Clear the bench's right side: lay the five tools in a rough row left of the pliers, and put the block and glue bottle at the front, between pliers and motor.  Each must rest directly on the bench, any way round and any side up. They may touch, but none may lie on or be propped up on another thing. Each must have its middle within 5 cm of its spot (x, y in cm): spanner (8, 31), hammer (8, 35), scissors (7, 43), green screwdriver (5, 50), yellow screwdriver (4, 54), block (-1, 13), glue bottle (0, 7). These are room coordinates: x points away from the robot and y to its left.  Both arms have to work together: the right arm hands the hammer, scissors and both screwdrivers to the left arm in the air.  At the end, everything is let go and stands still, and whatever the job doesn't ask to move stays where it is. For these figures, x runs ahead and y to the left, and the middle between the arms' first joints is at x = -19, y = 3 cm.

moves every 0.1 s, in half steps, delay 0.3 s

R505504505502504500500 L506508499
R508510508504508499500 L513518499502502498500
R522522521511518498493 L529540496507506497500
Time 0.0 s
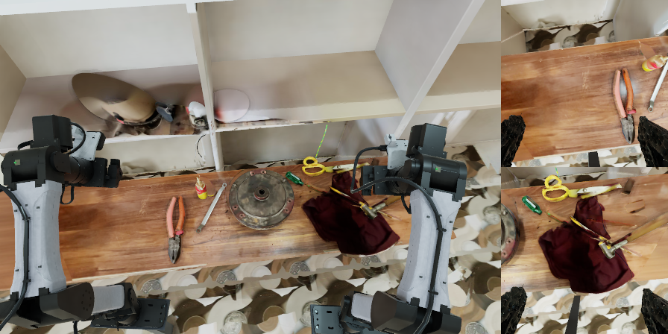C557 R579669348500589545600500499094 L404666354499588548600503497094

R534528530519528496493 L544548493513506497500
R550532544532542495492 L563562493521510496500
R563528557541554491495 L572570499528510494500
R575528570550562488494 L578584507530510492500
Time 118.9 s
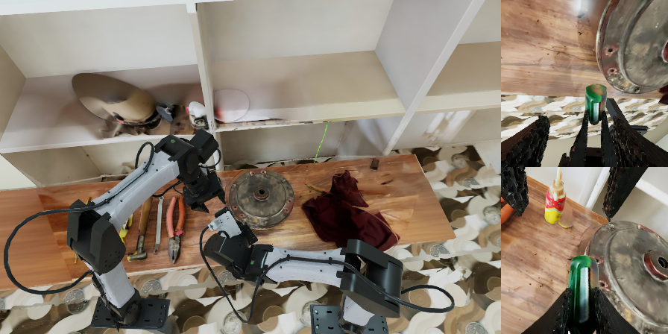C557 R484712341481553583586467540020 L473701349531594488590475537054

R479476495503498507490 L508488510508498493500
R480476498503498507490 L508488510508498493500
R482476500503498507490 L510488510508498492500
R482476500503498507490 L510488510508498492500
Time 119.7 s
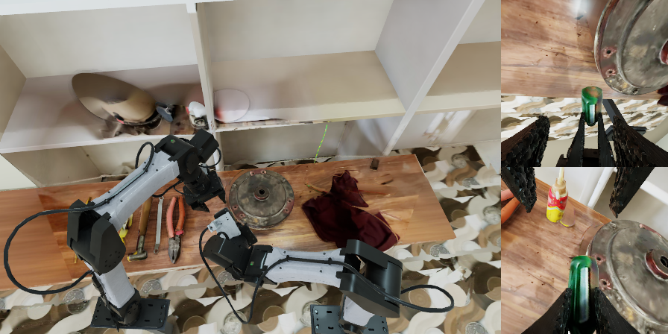C557 R484713341481553583585467541020 L474701350532594489589474537054

R488484499 L503490503505500495500
R492488500 L503490505505500495500
R492488500 L503490505505500495500
R492488500 L503490505505500495500
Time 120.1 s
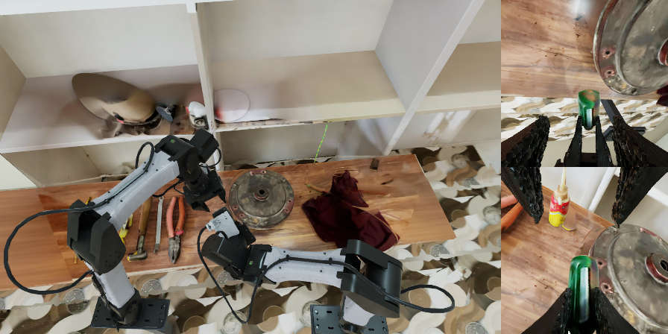C557 R483711341480553583586468541020 L474701350532594489589474537054

R492488500 L503490505505500495500
R492488500 L503490505505500495500
R492488500 L503490505505500495500
R492488500 L502490502
R492488500 L500490500
R496490501 L500490500
R500494502 L498490500
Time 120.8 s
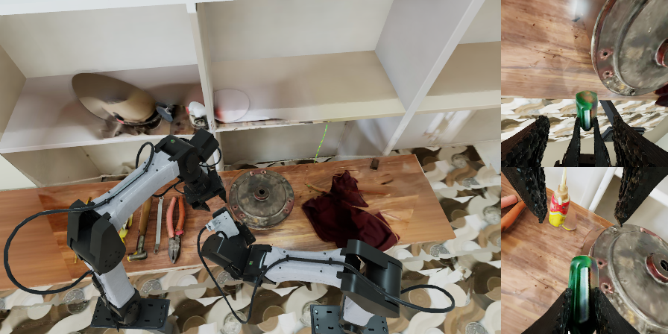C557 R483711341480553583585468541020 L474701351533594490589473537054

L498490500
L500490498
L500490498
L498490500
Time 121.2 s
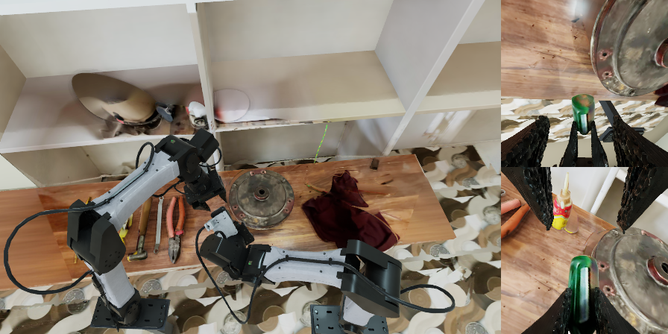C557 R482710341479552583586469541020 L474701351533594490589473537054

L498490498
L503496497
L507504495
L516520491
L523532487
L530536486
L531536490505498497500
L527522500507496495500
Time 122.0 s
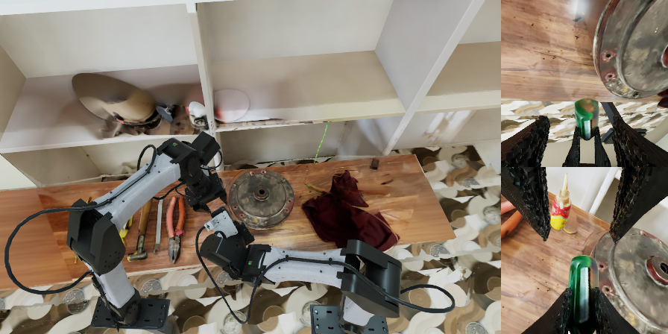C557 R482710341479552583586469541020 L475705350532594489589473537054

L522514503507496495500
L513504507507496495500
L509498506505496497500
L505492505505498497460
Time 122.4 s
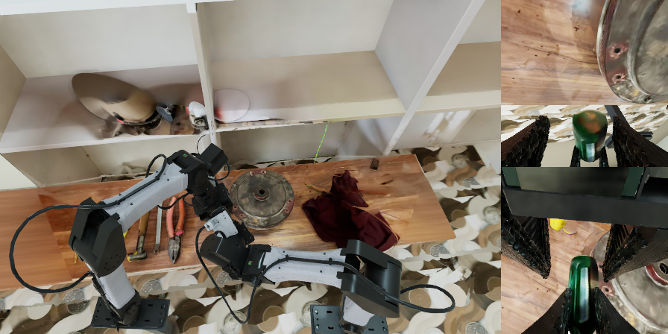C557 R482710341479552583586469541020 L479712346532594488589474536054

L503492503503498497460
L504492501502500498465
L500494500502500498479
L498494498502500500480
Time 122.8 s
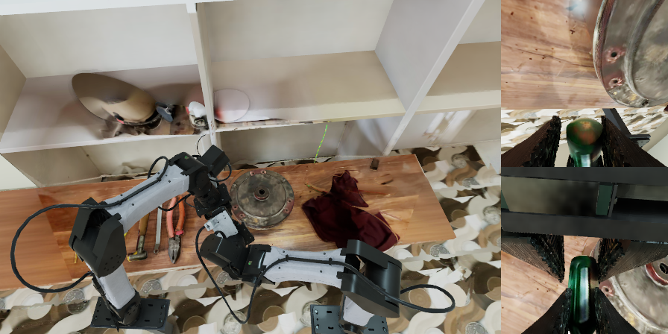C557 R482710341479552583586469541020 L480713347534594490589472537028

L498492498502500500480
L498492498
L498492498
L500492500
L500492500
L500492500
L500492500
L500492500
L500492500
L500492500
L500492500
L500492500
L500494500
L500494500
L500494500
L500494500
L500494500
R500502500500500500529 L500496500
R500502500500498500529 L500496500
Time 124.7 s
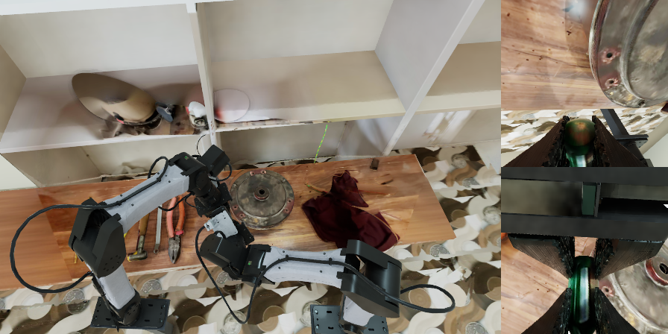C557 R482710341479551583586469540020 L480712347534594491588471537021

R500502500500498500524 L500494500
L500494498
L500494498
L500496498
L502496498
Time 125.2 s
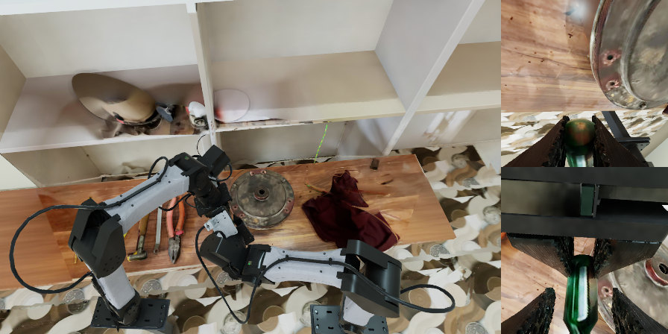C557 R482710341479551583586469540048 L480712348533594492589472537021

L502496498
R500496490 L503496497
R502490482 L502496498
R512474472498502502500 L500500500
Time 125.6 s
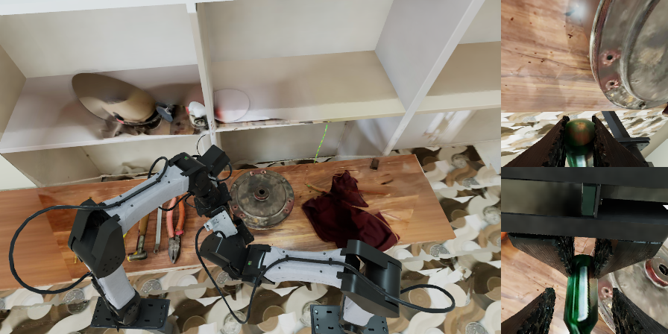C557 R482709341479551583586469541048 L480712348533594493589472537021

R523460462 L500504502
R548444468499508504500 L485510503
R570434479501514506500 L473514502
R603448504500520508500 L444520494496504501490
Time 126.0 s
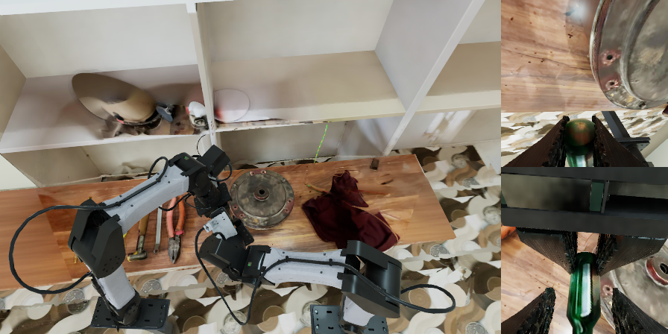C557 R482709339479552583585468542048 L480712348533594493589472537021

R628470524499522506500 L422518493495508503490
R650494543495526503500 L392512489495512505490
R655504557494526501500 L371508480494516507490
R646508555493520503500 L352508474490520510490
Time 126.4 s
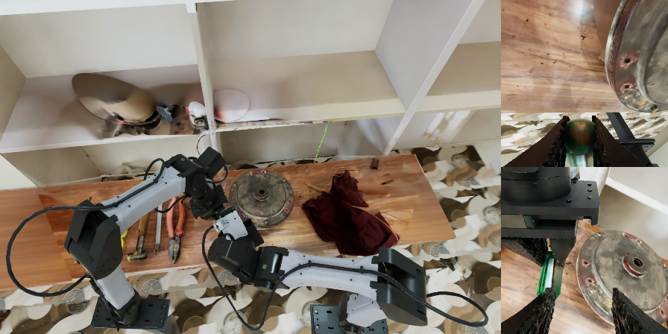C557 R490699337479549584589473538048 L475714347531595491589474537021

R636510552493516505500 L346508472487522513490
R623514556492512507500 L345510480487526513490
R609514563494510509500 L342512482484528515490
R600520569495508511500 L342510482482528515490
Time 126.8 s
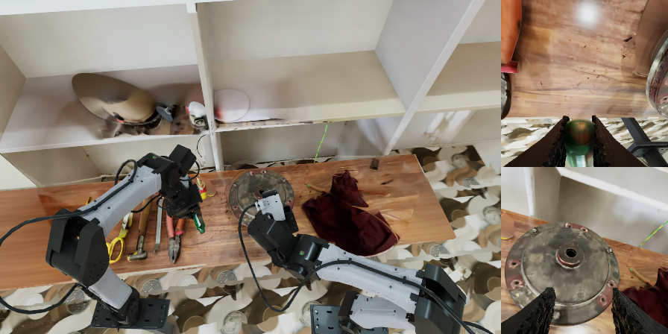C557 R517697348494549587595476520048 L455714348528596492591476535021

R592526574497506512500 L344508484481530514490
R587526579499504514500 L347508489481530512490
R582528585501502515500 L347510495479530512490
R580534591501502515500 L347510495477530509490
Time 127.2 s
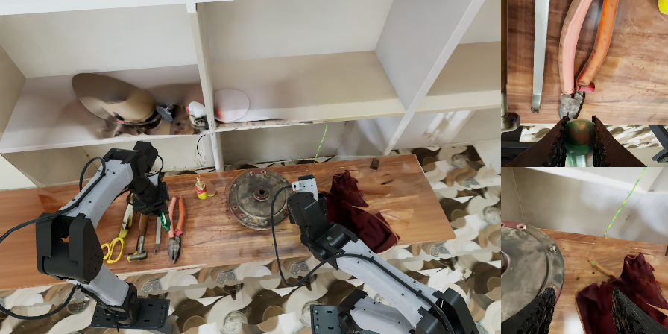C557 R540700360507552585598479504048 L430715350520597489594484530021

R578534593503502515500 L347510495477530509490
R579524597504502517500 L352512494478528507490
R579510605509504516500 L357516489478528507490
R581492614515506518500 L376532487476526505490
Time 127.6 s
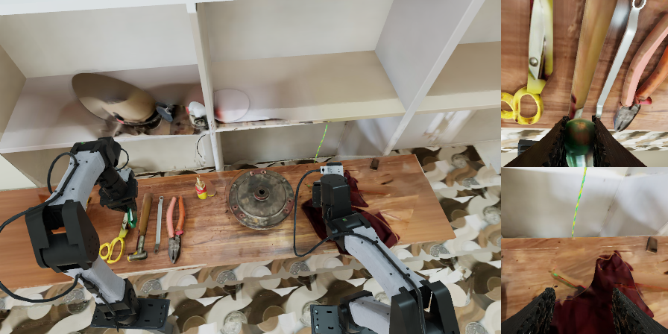C557 R560706372516555582598484492048 L405715353511598486597492524021

R585488617517506516500 L392548487477522503490
R590494614515508516500 L421570485480518500490
R592502612511510515500 L439586489484514499490
R593506608509510514500 L460594495488512497490
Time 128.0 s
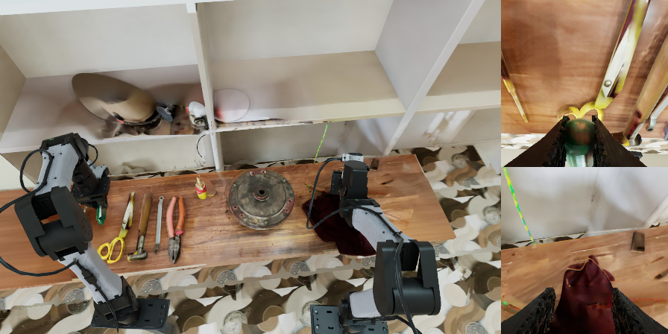C557 R578714386522558578598489481048 L382716356502598482599500516021

R592512602509512514500 L475604492491508496490
R588522583507512514500 L488596491491506494490
R582534567503512515500 L490582490491502494490
R566540543501510515500 L492562492493500494490
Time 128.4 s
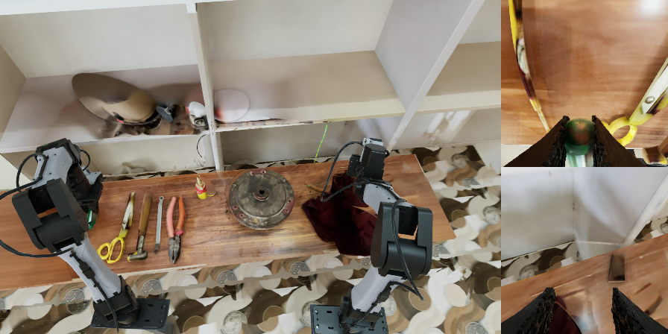C557 R596717402527558577596493471048 L373726356499597478599503510021

R553542528497508514500 L494552489493500494490
R532540513497504514500 L498542483491500494490
R521536507495502511500 L498538479490500492490
R507526506497500512500 L500534480488500491490
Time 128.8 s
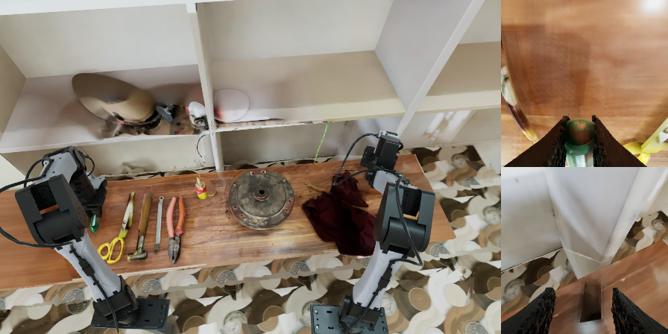C557 R611722411533559574593496462048 L372734357498598478600504508021

R500518508500498510500 L501532478488500491490
R496512509500498510500 L501532478488500491490
R494512509500498510500 L503530478488500491490
R494512511500498508500 L503530478488500491490
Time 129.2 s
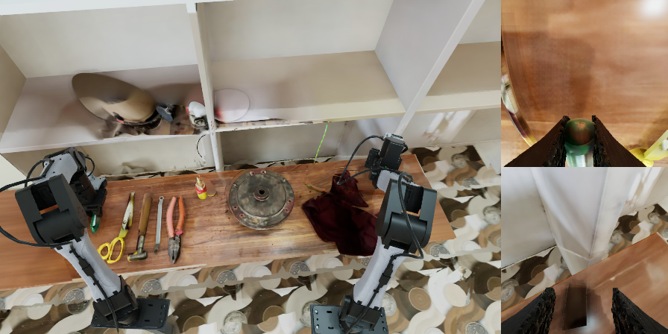C557 R615726410534561572591497459048 L372735357498598479600504508021

R494512509500496508500 L503530478488500491490
R496512509500496508500 L503530478488500491490
R494512509500496508500 L503530478488500491490
R494512509500496508500 L502526480490500492490
R494512509500496508500 L503516484493500494490
R494512509500496508500 L504506491
R494512509500496508500 L503502495
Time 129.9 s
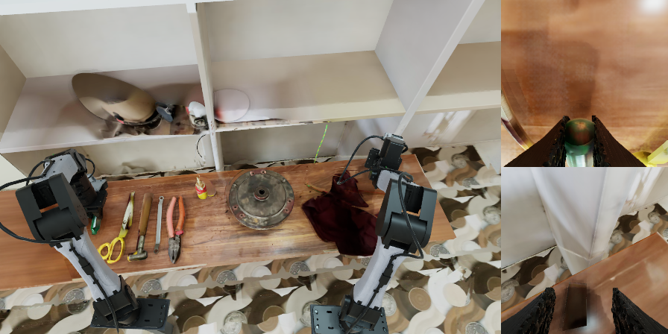C557 R615726410534561572591497459048 L372737356499597476600503508020

R496510507500498508500 L503502497
R499506506501500506500 L503500497
R500504502
L503500497
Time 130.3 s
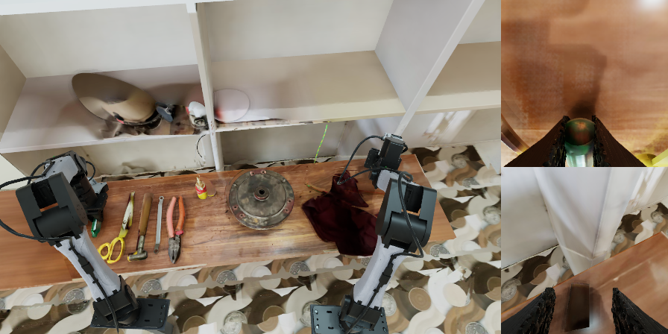C557 R615726411532561572592498460048 L372739355501597474600502508020

L503500497
L503500497
hold
hold
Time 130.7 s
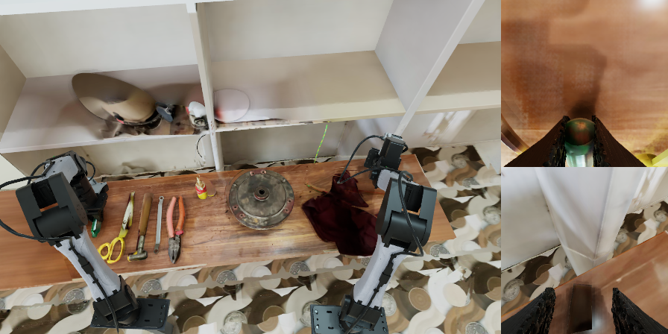C557 R615727412531561573592500460048 L372739354501597474600501508020

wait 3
R500508500498500502506 L502500500500500500518
R500514502496500501506 L502500500500500500518
R498532500491502502500 L502500500500500500516
R497546497489502504500
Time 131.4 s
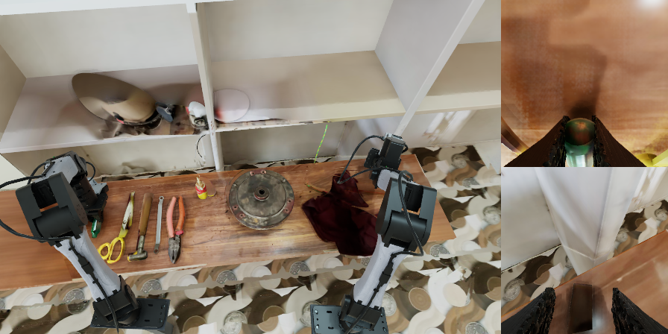C557 R615727412531562572592501460049 L372739354501597474600501508021

R495556493487504503500 L500494500
R496560491487504503500 L500488500
R495552493487502501500 L500488500
R497542493489502502500 L500488500
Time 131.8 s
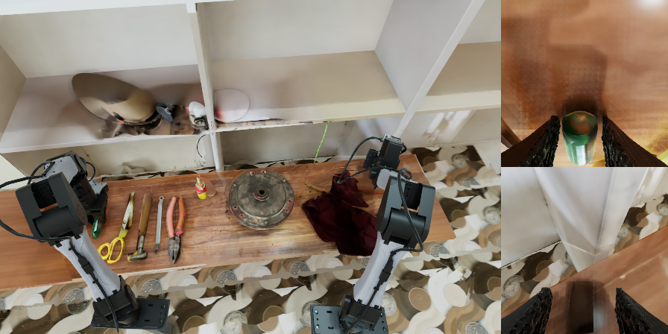C557 R615732412530565570592501460053 L372739354501597474600501508037

R497528495494502501500 L500488500
R497522495 L500488500
R495520493494502499500 L500488500
R495520493494502499500 L500488502
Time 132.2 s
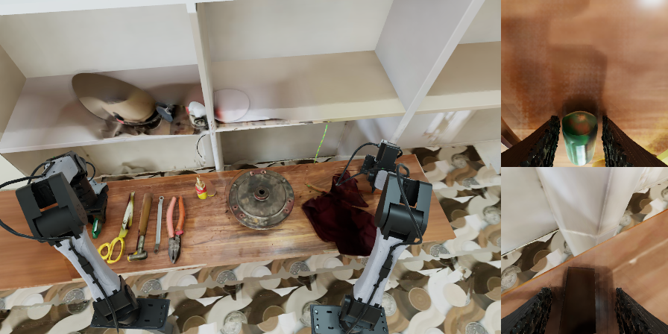C557 R615739411529569566591501459053 L372739354501597474600501508037

R497520493494502499460 L499490504
R498520491494502499460 L499490506
R498520491494502499465 L499492506
R496520491494500501476 L499492506
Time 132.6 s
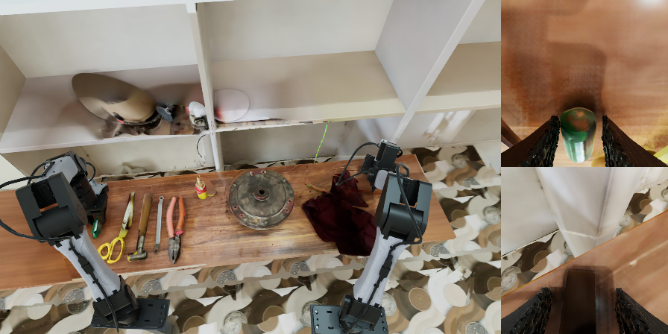C557 R615739411529569566591501459044 L372739353501596473600501508037

R496520491494500501476 L497492505
R494520490494500501476 L497492505
R493512492496500499490 L498492508
R495504495498500498490 L498492508
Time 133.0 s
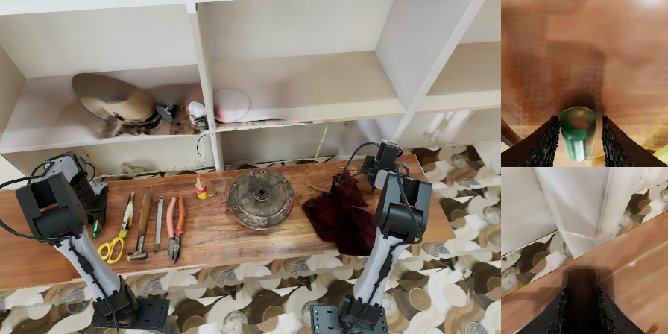C557 R615739411530569566591501459025 L372738353502596472600501508037

R495504495 L497492505
R495506495 L497492505
R495506495 L498492508
R497506495 L499492506
R497506493 L499492506
R495506493 L497492505
R495506495 L499492506
R495506495 L497492505
R495506495 L496492507
R495506495 L498492508
R495506495 L498492508
R497506493 L499492506
R497506493 L497492505
R497498495 L499482504
R497492495 L499472504
R494470490 L502448502
R489450485 L506428501508502500500
R476420468 L521410505515508497507
R465390453498498500490 L538404506522516495507
R443372434502494498490 L561416520531524488508
R427370423507490497490 L579430530538532484505
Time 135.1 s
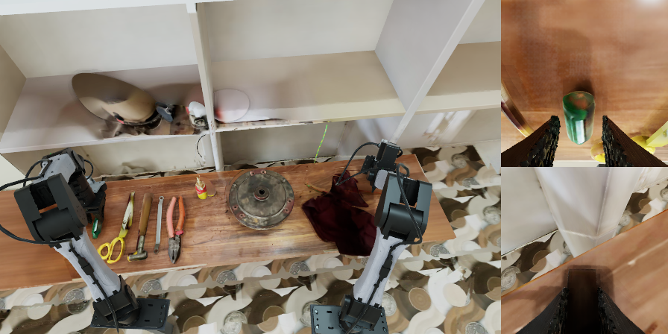C557 R615739410529570565591501459025 L372733353501596473600501507039

R406398406506484499490 L598452540544540477507
R396424397506480501490 L607468544549544474505
R388442394506476501490 L604476556555546473507
R384448395508474502490 L604474568561546474505
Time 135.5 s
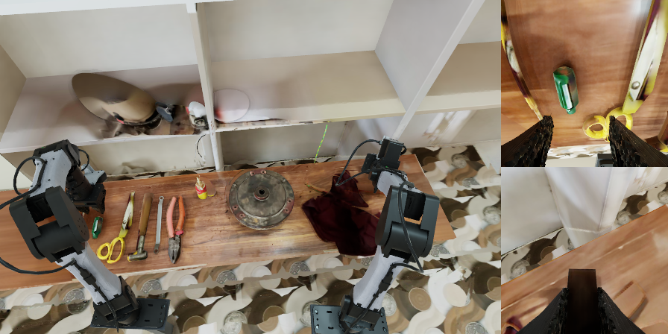C557 R607723401527569567592501461025 L379719355501599487600498496049

R382444396510472502490 L602468578565546475507
R382444396510470502490 L603466580567546476505
R382448396509470504490 L603464582569548474507
R382458394507470504490 L605460580569548474505
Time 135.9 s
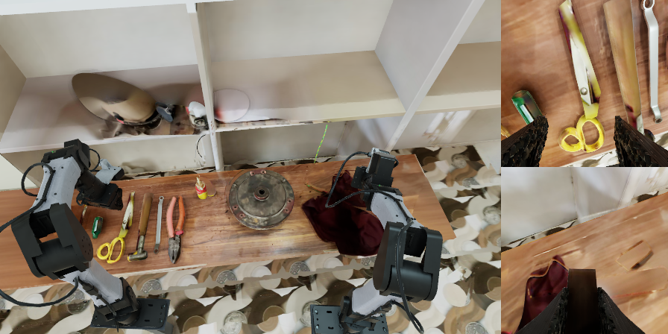C557 R591716384520569570596502471025 L394715357513599505596489474057

R377472397505472503490 L607456583569548474507
R376482401503474505490 L609452583572548473505
R374494411503478505490 L609448581573548473507
R381500419503482503490 L610444579574550471500
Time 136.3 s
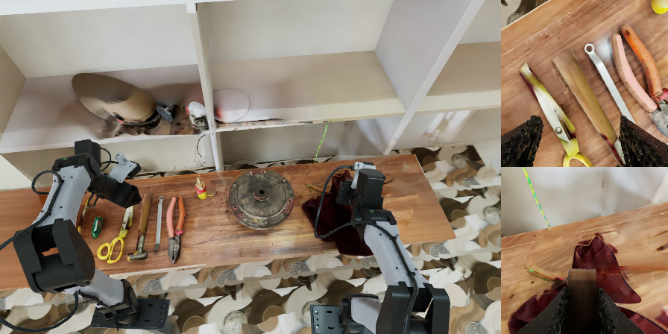C557 R572707369507564576599504487025 L408711363527593524586488451066

R383506427504486501490 L608442577572548473500
R387504434504490501490 L606442575570548472500
R392502441508492502490 L598458556558542478500
R393500446510494502490 L589472542547538482500
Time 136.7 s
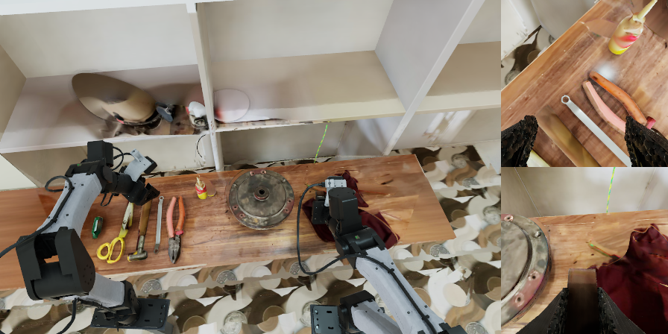C557 R547705355489562577599507509025 L422709370544581538573493431073

R393502456510496502490 L575500523529530488500
R387496465513496505490 L563520510514524493500
R379480484518494510490 L549536501503518497500
R365462497521492517490 L540544496496514499500
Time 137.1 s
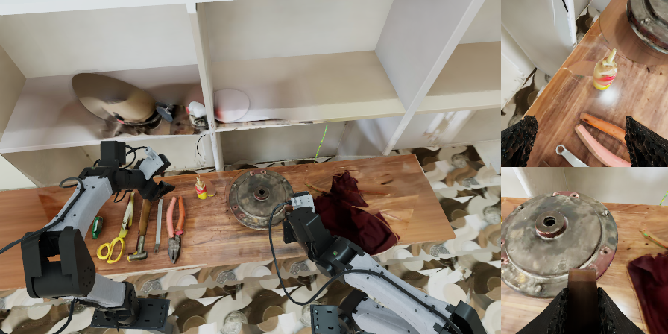C557 R524708344478563574597506524025 L435706375557570543559502419073

R356458513522490521490 L529536498498510500500
R349462518522488521490 L522528503500506500500
R345468523520486521490 L515520505
R341470523520482521490 L512514509
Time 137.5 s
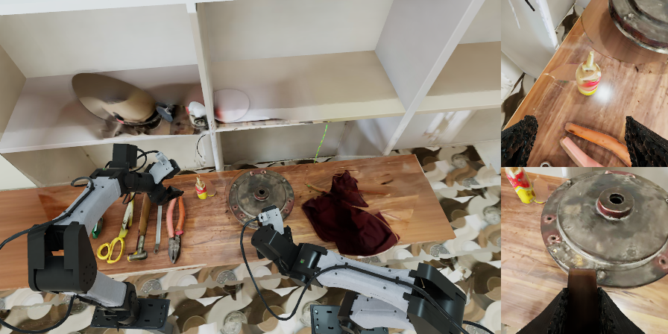C557 R505714337472564572594502535025 L441711373560571536552499415073

R353474517517480518490 L512512511
R363480507513478513490 L512510511505502497500
R390496488507476506490 L512510511505504497500
R413512477502474500490 L512510511505502497500
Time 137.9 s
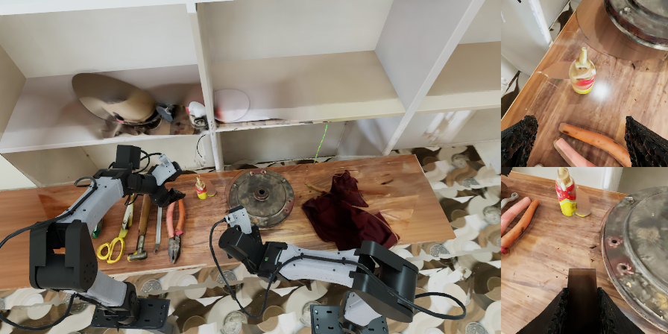C557 R482717340464560571591504542025 L442713372560572535551498414073

R447530462495474493490 L512510511505502497500
R467544456492476490490 L512508511507502497500
R477546456492478490490 L512508511507502497500
R485552458492482488490 L512508511507504497500
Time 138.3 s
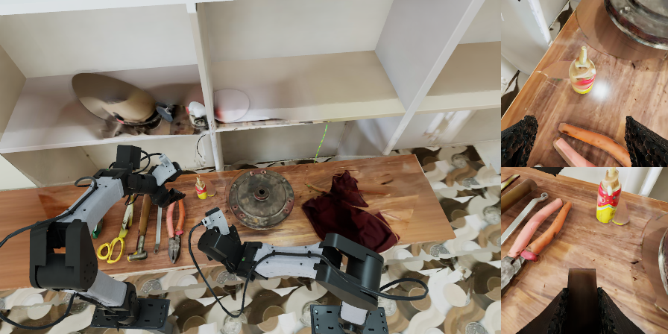C557 R468722339458561567586503551025 L442713372560572534551498414073

R491552467494486490490 L512506513507502497500
R495552474495488493490 L512506513507502497500
R496544481498492498490 L512506513507502497500
R497536485500492498490 L512506513507502497500
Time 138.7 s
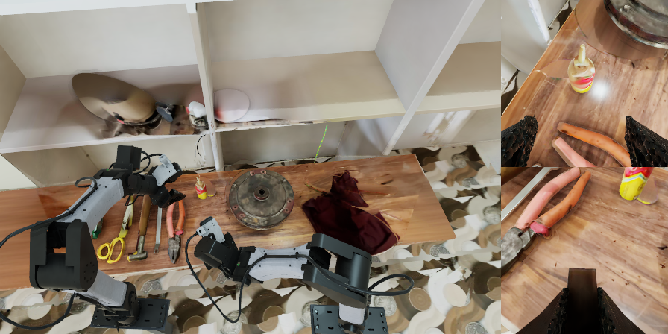C557 R465730334456567560581501558025 L442714371560572534551498414073

R496524489502494500490 L512506513507502497500
R494512490503494503490 L511504515507502497500
R494506490503494503490 L507500516507502497500
R496504489504494501490 L505496513507502497500
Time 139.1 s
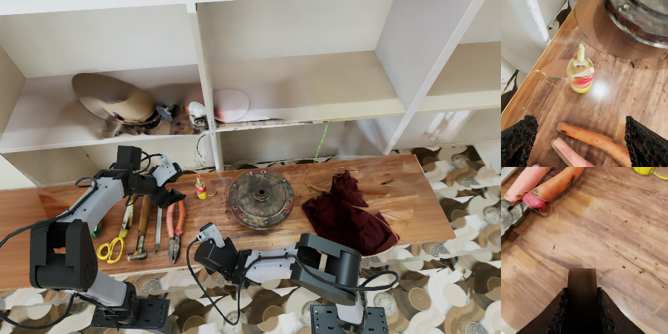C557 R466738332457570557580500560025 L442714371560572534551497414073

R498502489 L504494511507500497500
R500502490 L504492511507500497500
R500504490 L504492509507500497500
R500504490 L505494507
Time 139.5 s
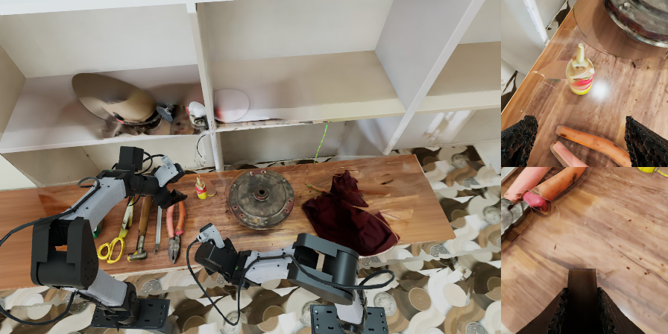C557 R465739332456569557580501560025 L443715372560572534550498414073

R500504490 L503494507
R501504488 L503492507
R501504488 L504490509
R500502490 L504490509
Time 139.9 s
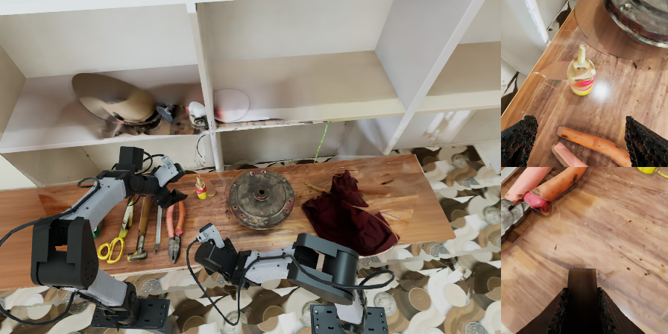C557 R465738332456569558580501560024 L443715372560572534550498414073

R499500494 L502490509
R499500494 L504490509
R501500496 L504490509
L502490509
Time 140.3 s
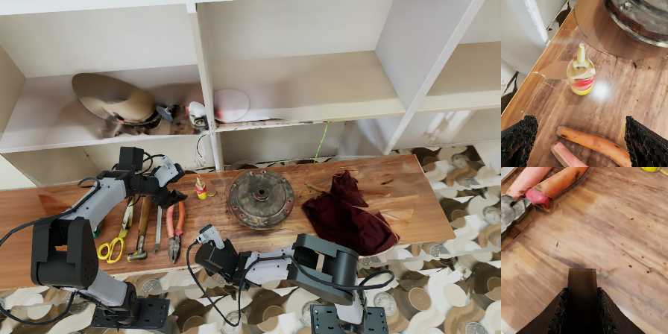C557 R465739331456569557579500561024 L443716372560572534550498414073

L504490509
L504490509
R500498498500500500518 L510496512
R500498498500500500518 L515500516
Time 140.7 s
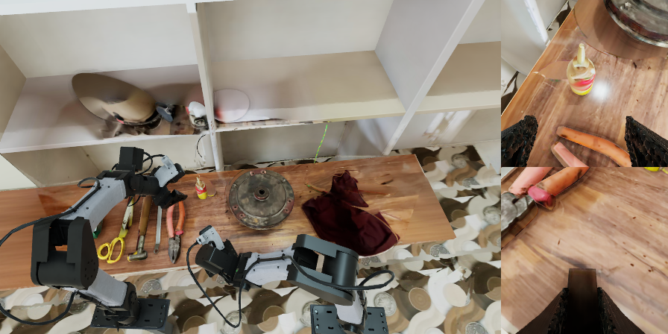C557 R465739331455569557579500562024 L443716372560572534550498414073

R500498498500500500516 L530514523
L541528529
R500492500 L551540540
R500486498 L555544547505496497500
R500486498 L550538550509494498500
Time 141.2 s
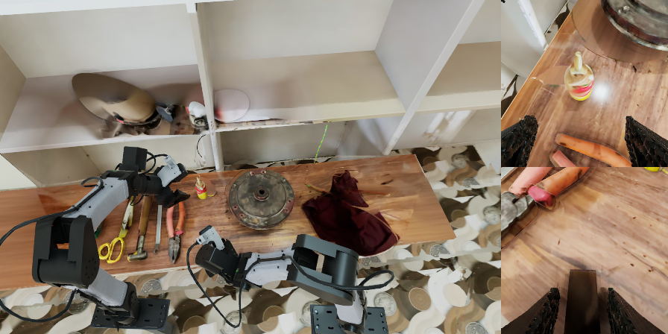C557 R465739331455569557579500562041 L446717373561572533549499413073

R500488498 L546532551509494498500
R500488500 L536520549511492498500
R500488500 L531516546511492498500
R500488500 L521502544511494496500
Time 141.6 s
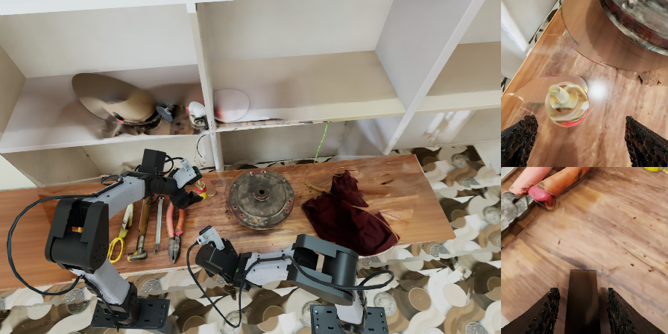C557 R465739331455569557579500562041 L455726376562573530547497412073

R500488500 L516494538511494496500
R500486500 L511486535511494496500
R500488500 L509480533511496496500
R498486500 L508480528511496496500
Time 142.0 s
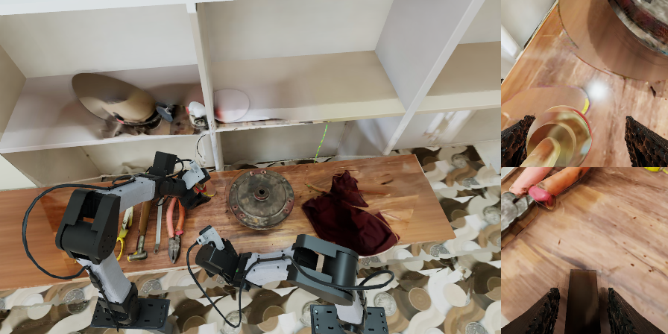C557 R465739331455569557579500562041 L459732378561573531548496412073

R498486500 L506482528511496498500
R498484500 L504482528511496498460
R496484501 L505482526509498498460
R496484501 L505482524509498498460
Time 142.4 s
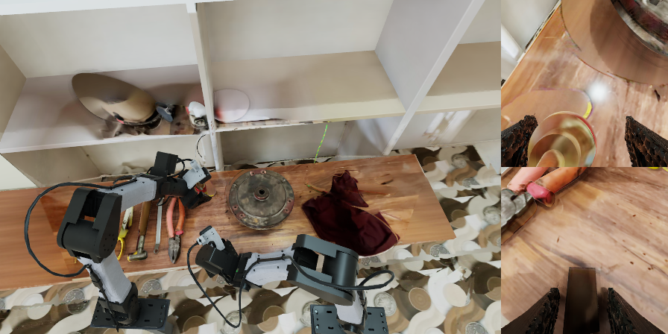C557 R465740331456569557579499562041 L460732379561573532549497413073

R496484501 L505482524509498498465
R496484501 L505482524509498498473
R496484501 L505482524509498498474
R496484501 L505484524509498498474
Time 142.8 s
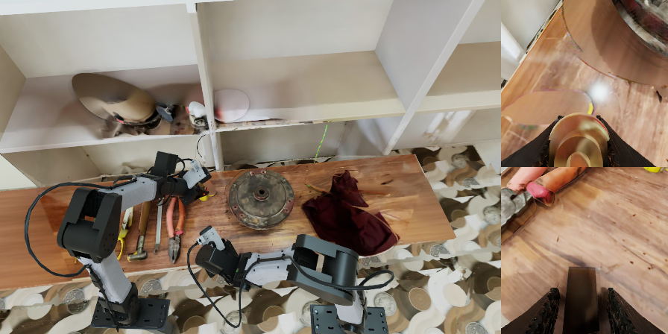C557 R465740331456569557579499562041 L460732380561573532549498413027

R494482501 L505482524509498498474
R494484501 L505482524509498498490
R493484503 L505482524509498498490
R493484503 L505482524507498497490
